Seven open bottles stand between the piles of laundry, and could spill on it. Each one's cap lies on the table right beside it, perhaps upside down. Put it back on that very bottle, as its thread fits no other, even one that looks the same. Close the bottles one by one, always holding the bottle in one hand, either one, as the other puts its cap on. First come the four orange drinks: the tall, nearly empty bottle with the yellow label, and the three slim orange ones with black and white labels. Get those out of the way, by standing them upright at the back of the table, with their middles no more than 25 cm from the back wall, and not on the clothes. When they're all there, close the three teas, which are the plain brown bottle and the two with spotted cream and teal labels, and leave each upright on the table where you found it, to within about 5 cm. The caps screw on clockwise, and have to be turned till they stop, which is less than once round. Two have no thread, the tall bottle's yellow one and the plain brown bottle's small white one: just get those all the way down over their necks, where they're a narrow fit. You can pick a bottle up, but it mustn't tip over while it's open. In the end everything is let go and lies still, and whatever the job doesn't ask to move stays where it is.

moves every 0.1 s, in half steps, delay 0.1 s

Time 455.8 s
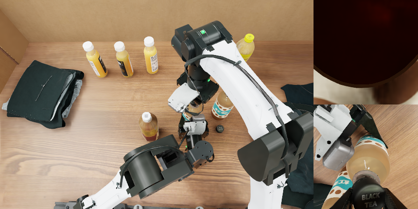C563 R520638318504600496427505568032 L520669324496504600600502503057

R488492507504490506490 L496506500
R488492507504492506490 L496504500
R490492507504496506490 L496504500
R490492507504498506490 L496504500
R492492504504500506490 L496504500
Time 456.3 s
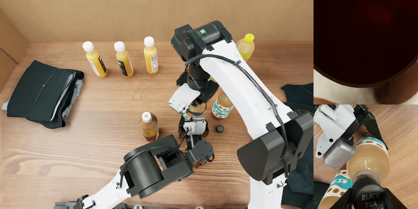C563 R520638318504600496424505565032 L520669325496504600600502504057

R492492504 L496504500
R494492504 L496504498
R496492502 L498504498
R496492502 L500504498
R498492502 L500504498
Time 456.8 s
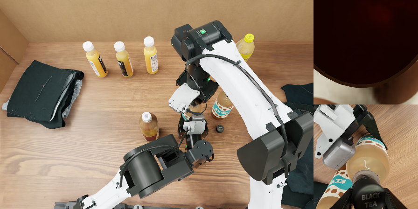C563 R519638319503600497424504565032 L519669325495504600600502505057

R498492502 L500504498
R498494502 L502504498
R498494502 L502504498
R500494500 L502504498
R500494500 L502504498
R500494500 L502504498
R500494500 L502504498
R500494500 L502504498
R500494500 L502504498
R500496500 L502504498
R500496500 L502504498
R500490500500500506490 L502504498
R500486500501500512490 L500504498
R500482498499500522490
R500482496498498530490
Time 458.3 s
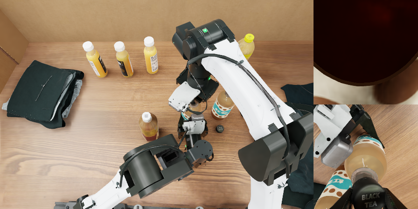C563 R519636320497600501426497567032 L519669325495504600600502505057

R499492488494502534490
R497504480488504537490
R495514474484510537490
R495516474486514539490
R492516472486516537490
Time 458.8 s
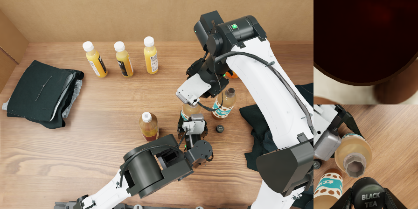C563 R520631322474596508433477571032 L519669325495504600600502505056

R494516470486516533490
R492518472483510521490
R491524474481506513490
R491526478482502507490
R495528480484500505490
